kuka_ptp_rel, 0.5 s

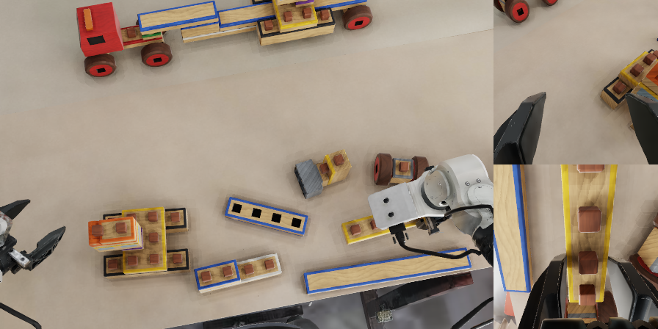R joints -83 -87 93 0 16 5 64, 258 -262 51, -1 -1 -100, 99 16 -1, 31. L joints -48 107 -77 9 -86 -16 -48, 287 282 120, 65 -56 -51, -65 -76 0, 62. Camera 70 17 929, 31 -3 -95, -10 -100 0

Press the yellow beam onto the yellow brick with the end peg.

R: PTP_REL {A1 -6.77, A2 -3.59, A3 -2.67, A4 -1.34, A5 1.13, A6 0.53, A7 9.38}
R: GRIP(0.0)
L: GRIP(61.8)
